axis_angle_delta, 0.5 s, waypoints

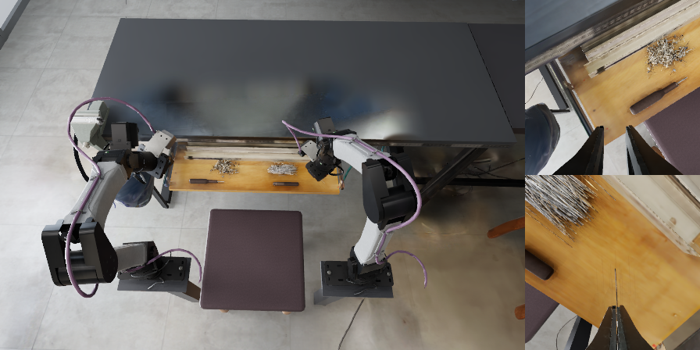R 327 -200 48, 11 11 -99, 65 -76 -1, 0. L 305 281 151, 49 -30 -82, -51 -86 1, 16. Camera -160 -33 977, 46 2 -89, 3 -100 -1

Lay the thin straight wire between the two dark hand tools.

right position: -2.0 18.4 -0.3; rotation: 0.01 0.00 1.00 26.4
left position: 0.0 0.0 0.0; rotation: -0.87 -0.17 -0.47 0.1; gripper: 1.6
